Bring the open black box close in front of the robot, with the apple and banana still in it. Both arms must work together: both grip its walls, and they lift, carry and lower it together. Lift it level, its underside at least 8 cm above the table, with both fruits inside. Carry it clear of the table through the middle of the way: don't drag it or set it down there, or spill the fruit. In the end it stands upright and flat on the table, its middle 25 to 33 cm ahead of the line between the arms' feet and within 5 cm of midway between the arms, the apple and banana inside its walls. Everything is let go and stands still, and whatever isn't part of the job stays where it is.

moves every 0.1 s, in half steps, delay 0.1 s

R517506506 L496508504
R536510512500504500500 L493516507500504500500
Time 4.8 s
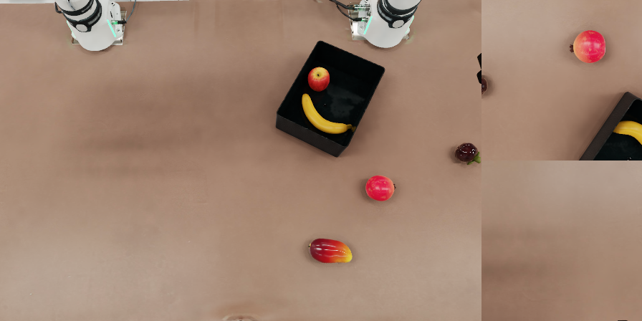C570 R354643332501600506400501500089e360593444 L614635336502600498400502496090e623590453

R570522525500506500500 L485530514500506500500
R598528534497510500500 L478540521500510500500
R624534548496512501492 L472550529499514501493
R638536562494514500492 L468554539499516501493
R645538572494516500489 L468556544499518501489
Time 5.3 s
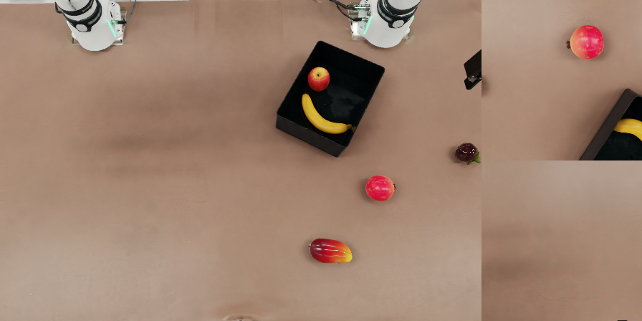C570 R368649334500600507400500503085e362592447 L612642337502600500400502499087e623590454

R645540575494516500500 L467556550497518503500
R643542574494516497494 L467556550497518503493
R641542571496516496500 L467558550497518503500
R641544568496518496494 L466558548496518504493
R639544567496518496500 L465560547496518504500
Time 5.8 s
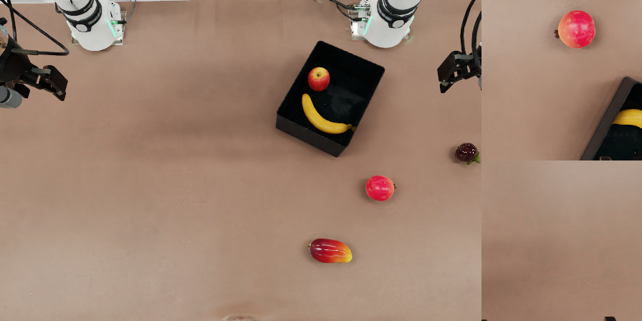C570 R396657344499600506401498510075e365591455 L607654342503600500400503508076e623589460

R641544565496518496493 L465560547497516506493
R641542565496516496500 L465558547497516506500
R640542564496516496493 L466558546497518506494
R641542562496518496500 L466558543497518506500
R641542560497518497493 L466558543498518504493
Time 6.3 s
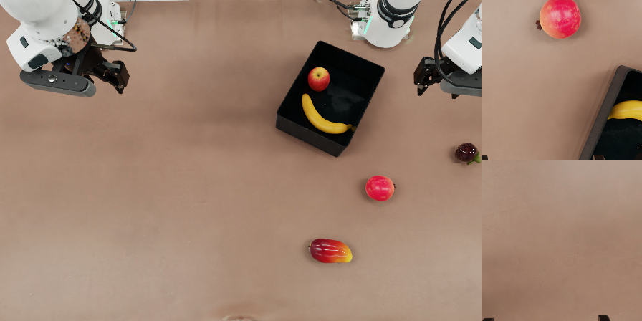C570 R423667355499600504402498518066e368591457 L601666348503600500401503516067e623589465

R641546557499518496500 L466558543498516504500
R644550551499516496493 L466558543497516506493
R646554547500516497500 L466558543497518506500
R646556544500516497493 L468556541497518506494
R646556541500516497500 L469556543497518506500
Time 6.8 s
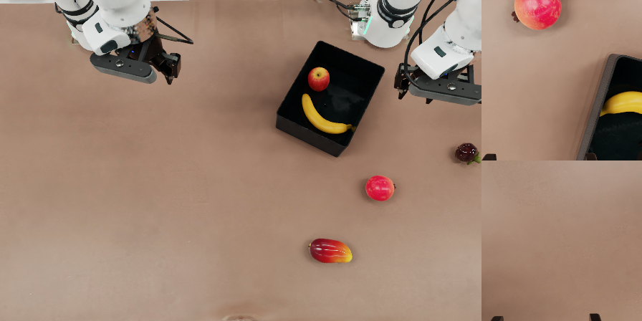C570 R449676366500600502404499527057e372591455 L596679353503600500403503525059e622589467

R646552536499516499493 L469556540497516506493
R646550533499516501500 L469556540498516507500
R649550533499516501494 L471558539498516507493
R653552532499516501500 L472558537498518507500
R655554530499516499494 L472560535498518504494
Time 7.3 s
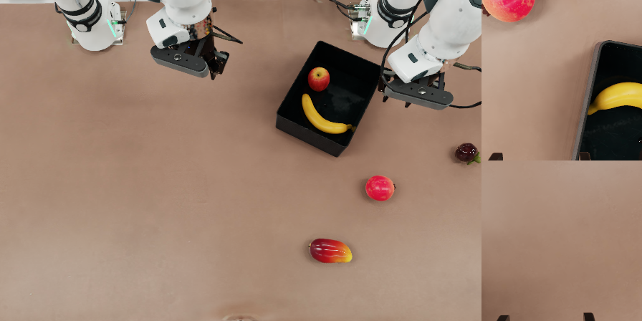C570 R475687377500600502406499535049e380595446 L592692358502600500406502534050e622589468

R655556530499516499500 L472560535498518504500
R655560530499516499500 L471562530498516504500
R653562532500516500500 L471564527500516506500
R653566532500516500500 L472568523500516506500
R655568530499516499500 L472572520501518504500
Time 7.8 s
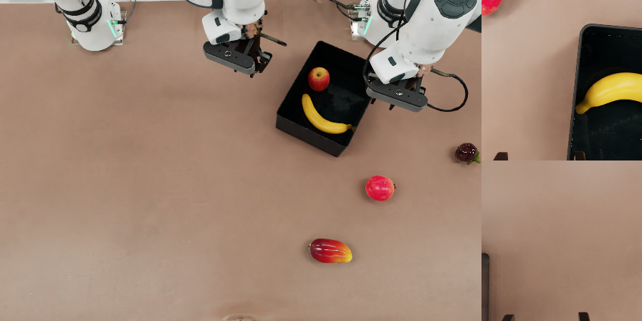C570 R500699386500600501410499543044e394604435 L589703363502600499409503542046e622589467

R649574527499514499500 L474576516501514504500
R646580527500512500500 L475578515503512506500
R630582521500508500500 L478574509501508504500
R613582515499506501500 L483568508501506504500
R581574504 L483554505501504504500
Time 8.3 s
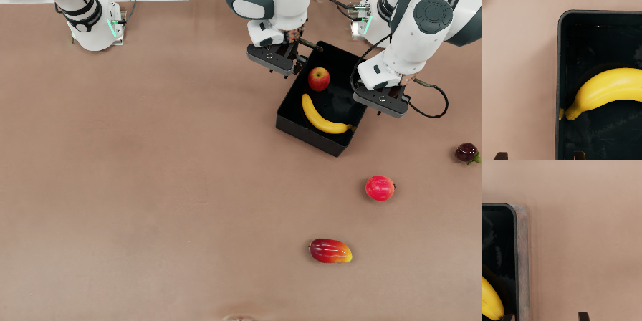C570 R525714394501600501412500548044e411619429 L586717365502600499412502547046e621589463

R555564497 L487544504
R533536491 L489526502
R519512488 L490514501
R513494488 L490506501
R509486489 L490502501
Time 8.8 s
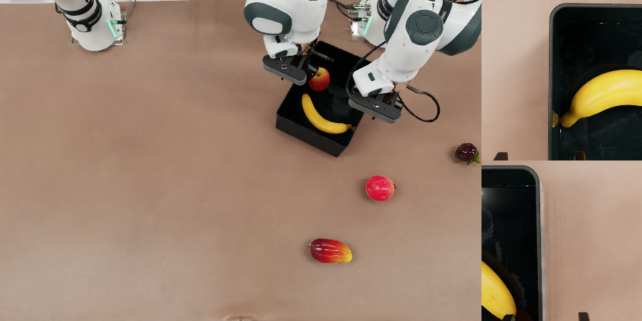C570 R533725396500600502412499548044e420630427 L586723366501600500412501548046e620590458

R507486490 L490502501
R504490493 L490502501
R504492496 L493502501
R503498497 L496502501
hold
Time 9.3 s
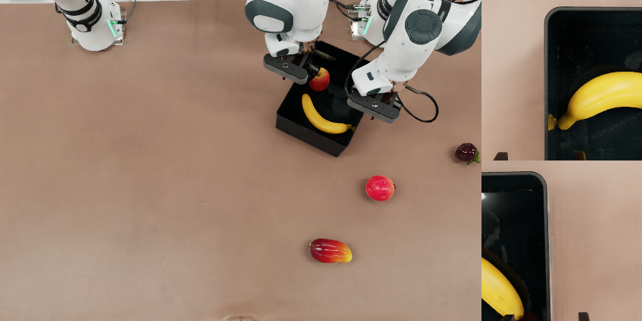C570 R533723395500600500413500549044e420631427 L585723366501600500413501549046e620590458

R501504499
R501504499
hold
hold
hold
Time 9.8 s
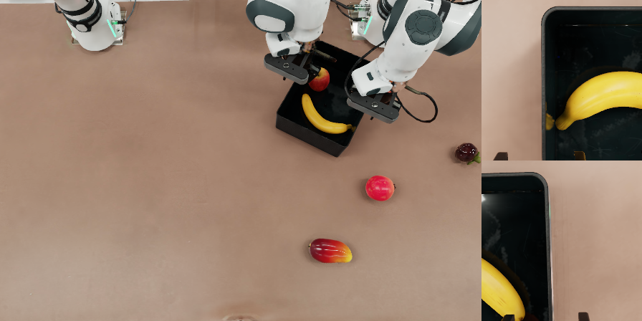C570 R534724395500600500413500550044e421631428 L584723366500600500413500549046e620590458

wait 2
R511514517 L512514516
R522528532 L523530530
R533552546 L534550545
R538564549 L539560551
R533556535 L536548541
R530554521 L529546531
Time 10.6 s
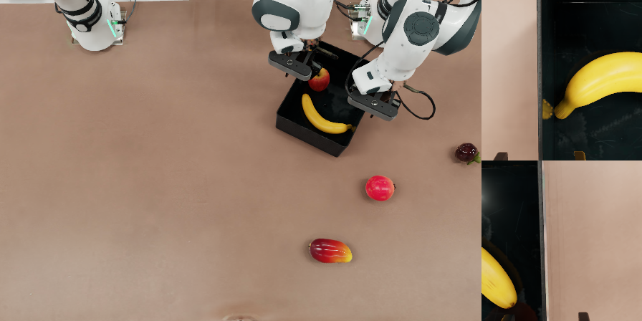C570 R537730402498600500413498549044e423634429 L588730372500600500413500549046e620590458

R524548508 L521540519
R520542503 L517540512
R517536503 L515538510
R517530503 L515534508
R516524502 L514528503
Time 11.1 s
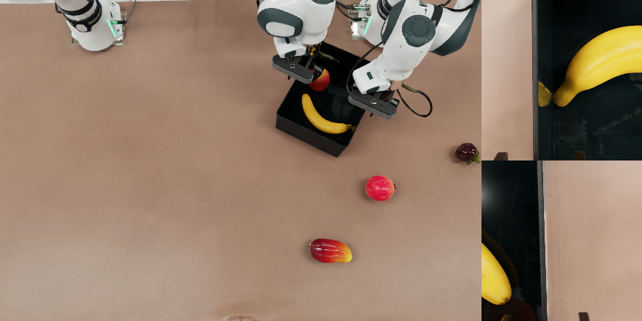C570 R539739405498600501413498549044e427640430 L590738376500600500413500549046e619590455

R513520499 L513524502
R511520498 L513522499
R509520497 L513522499
R509522497 L513522499
R510516499 L513516499
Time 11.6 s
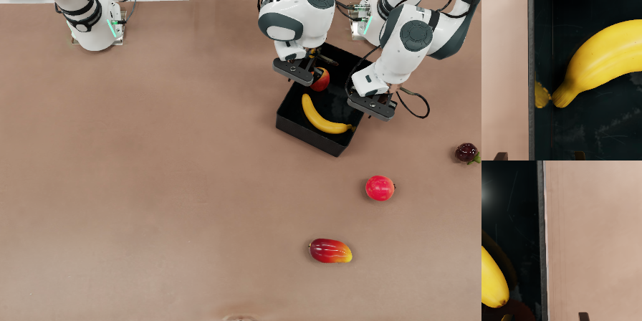C570 R540742405498600501413498549044e428642430 L590742376499600500412499548046e619590452

R510510499 L511512498
R509504497 L511506498
R509502497 L511502498
R509500497 L511500498
R506502497 L511500498
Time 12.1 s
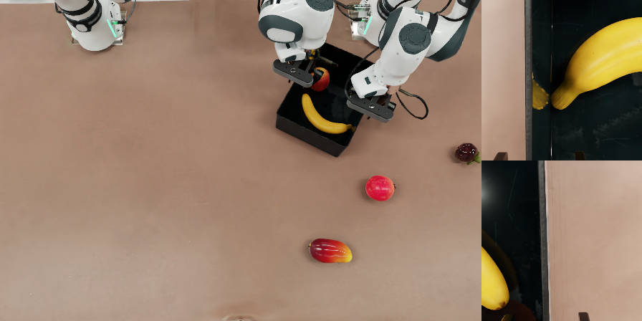C570 R540744405499600500413499549044e428643430 L590744377499600500412499548046e618591449

L511500498
L511500498
L507500499
hold
hold
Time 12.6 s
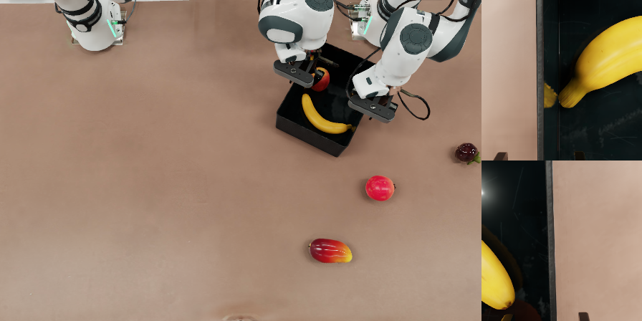C570 R541744405500600500413500549044e428643430 L592744376500600500413500549045e618591449

hold
hold
R499500501500500500460 L499500501500500500460
R499500501500500500460 L499500501500500500460
R499500501500500500460 L499500501500500500460
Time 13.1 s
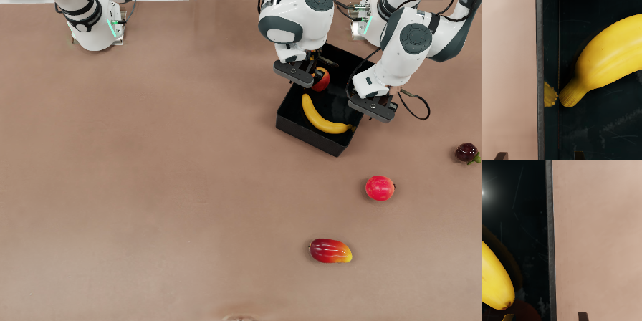C570 R541744405500600500413500549035e428643430 L592744376500600500413500549036e618591449

R499500501500500500473 L499500501500500500473
R497500500500500500489 L499500499500500500490
R496500501500500500494 L497500500500500500495
R494500500501500501494 L497500500500500500495
R494500500501500501494 L497500500500500500495
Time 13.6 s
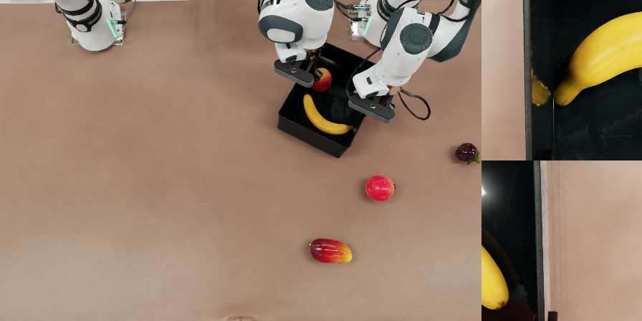C570 R542744405500600500413500549005e428642430 L592744376500600500413500549006e619591451

R494500500
R494500500
R494500500
R494500500
R494478500 L497476500
R494456500 L497454500
R494412500 L497410500
R496368501 L499368501
R496336504 L497336506
R494318508 L498320513
R495362513 L497364517
R495412515 L499414520
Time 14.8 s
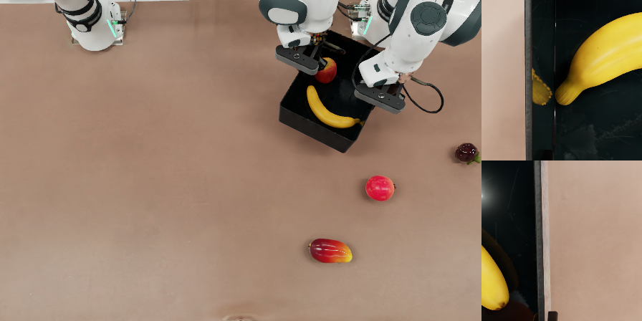C570 R542725403500600498413501550005e426636432 L592724374502600499413502549006e622589465

R497458517506498500494 L498462518
R498484516507500502494 L498490516504500504494
R497492514508500500494 L498498516505500506494
R497492514508500500494 L498498516505500506494
R497492511507500502494 L497496511504500504494
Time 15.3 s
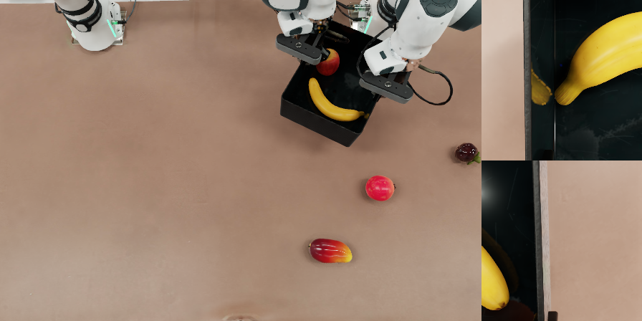C570 R541718404501600498413502549005e425633433 L592717375502600499413502549006e624590474

R498492507 L497494506
R497492503 L497492500
R499494501 L499490499
R501496501 L500490497
R503496500 L500490497
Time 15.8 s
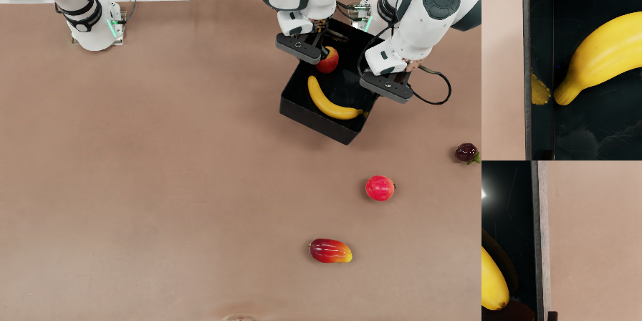C570 R541717405500600500413500549005e425633433 L591717377500600501413500549006e624590474

L502492496
L500492497
L500496497
hold
R501504501
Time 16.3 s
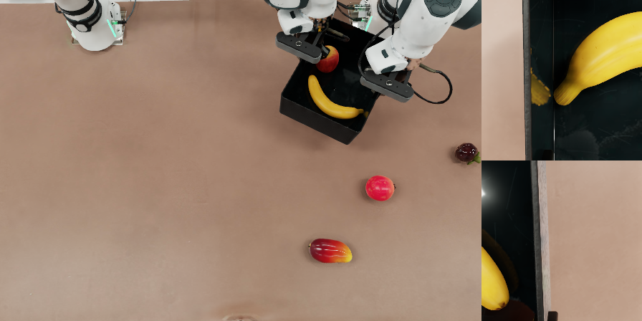C570 R541716405500600500413500549005e424632433 L592716377500600500413500549006e624590475

R501504501
R501504501
R477504502 L476500498
R452504501 L450500500
R422504505 L421500500
R395504502 L397500501
R377502500 L380504503
R392502500 L394510501
R390502499 L390514502506498503495
